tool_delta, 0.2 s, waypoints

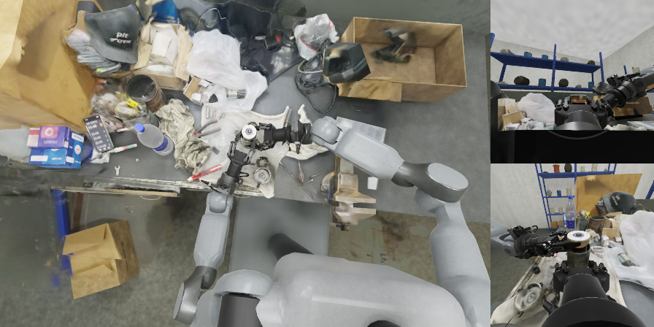R 11 981 267, -87 49 4, 5 0 100, 63. L 17 896 268, 37 -31 88, 92 0 -39, 52. Camera 1065, 0 99 17, 100 0 0

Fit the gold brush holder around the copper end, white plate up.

R500500500500500500493 L501500500500500500516
